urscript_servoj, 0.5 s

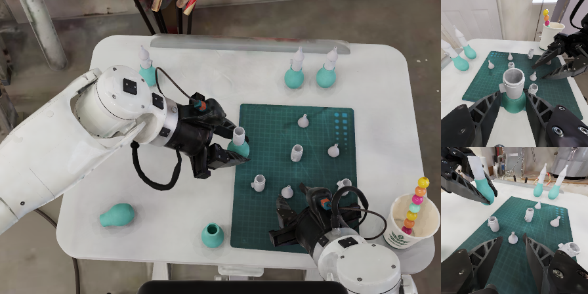R joints -122 -97 87 -127 -24 35 29, 375 -92 28, 77 31 -56, 36 -93 -2, 37. L joints 46 -51 -31 -88 -25 24 -50, 437 0 65, 8 -74 -67, -100 -10 -2, 37. Camera 0 0 855, 49 4 -87, 3 -100 -2
servoj([-2.1342, -1.6875, 1.5261, -2.2205, -0.4264, 0.6087, 0.4989]) # right
rq_move(143) # right
servoj([0.8018, -0.8978, -0.5379, -1.5299, -0.4377, 0.4205, -0.8763]) # left
rq_move(142) # left

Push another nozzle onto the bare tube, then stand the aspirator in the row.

servoj([-2.0961, -1.7000, 1.5269, -2.1501, -0.4268, 0.5886, 0.4790]) # right
rq_move(140) # right
rq_move(255) # left
